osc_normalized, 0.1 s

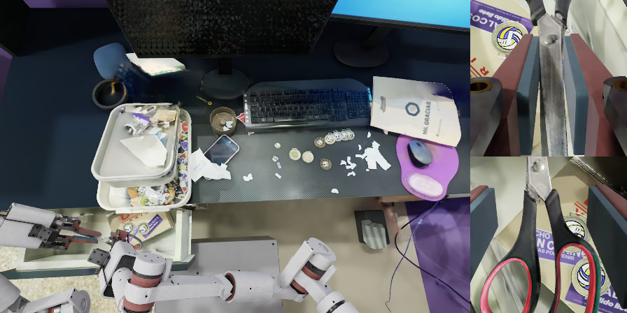R 284 266 56, 24 55 -80, 91 -42 -1, 43. L 304 320 43, -24 -64 -73, -93 37 -1, 11. Camera 347 -52 704, 25 -4 -97, -4 -100 3

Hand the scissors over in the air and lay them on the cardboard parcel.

[-0.002, 0.000, 0.003, -0.003, -0.002, -0.005, -0.14, 0.000, 0.000, 0.000, 0.000, 0.000, 0.000, 1.00]
